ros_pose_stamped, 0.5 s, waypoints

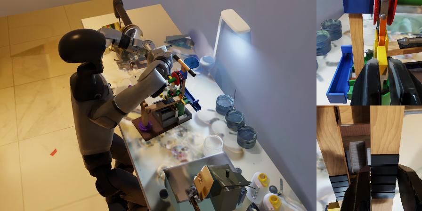R 210 18 186, -7 13 -99, -18 97 14, 22. L 305 78 172, 19 -96 -20, -98 -20 0, 8. Camera -43 -771 1028, 22 63 -75, 94 -33 0
right_pose: {position: {x: 0.2104, y: 0.0179, z: 0.1863}, orientation: {x: 0.092, y: -0.993, z: -0.067, w: 0.028}}
right_gripper: {position: 0.0220}
left_pose: {position: {x: 0.3050, y: 0.0776, z: 0.1722}, orientation: {x: 0.600, y: -0.491, z: 0.487, w: 0.402}}
left_gripper: {position: 0.0078}

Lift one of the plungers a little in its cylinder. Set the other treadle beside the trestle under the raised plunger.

right_pose: {position: {x: 0.2123, y: 0.0249, z: 0.1878}, orientation: {x: 0.094, y: -0.993, z: -0.074, w: -0.002}}
right_gripper: {position: 0.0000}
left_gripper: {position: 0.0000}
